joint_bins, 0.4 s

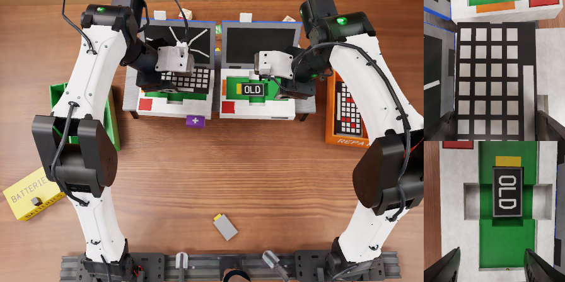R joints 10 113 102 -71 -19 -76, 393 -123 164, 7 36 -93, 100 -5 5, 50. L joints -7 123 113 -74 29 90, 426 120 158, 3 -51 -86, -99 11 -11, 64. Camera 24 27 902, 31 1 -95, -2 -100 -2

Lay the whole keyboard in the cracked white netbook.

132 133 126 141 115 129 135 128 129 129 128 128 128 62
